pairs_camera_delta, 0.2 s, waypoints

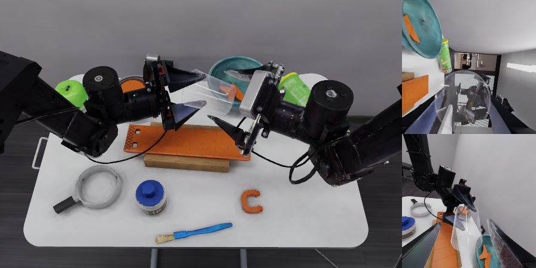R 43 -69 625, -89 -36 30, 40 -91 11, 87. L -3 -84 675, 96 -24 14, -3 -59 -81, 71. Camera 708, -1 -53 -85

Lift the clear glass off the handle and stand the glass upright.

R: position x=+4 y=+3 z=+11 rotation rx=-2.2 ry=+2.0 rz=+1.2 grip=+1 | L: position x=+2 y=-1 z=-11 rotation rx=+1.8 ry=+2.0 rz=+1.0 grip=-13
